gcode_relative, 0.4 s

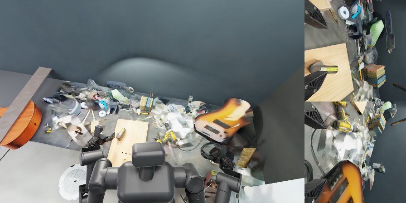R 265 -443 206, 77 29 -57, 36 -93 2, 108. L 378 305 181, 74 -26 -62, -33 -94 -1, 97. Camera -111 -6 1354, 55 -2 -83, 1 -100 3

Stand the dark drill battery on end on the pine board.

T2 G91 G1 X4.9 Y-32.3 Z-17.7 A0.9 B2.7 C-3.8 S82.3
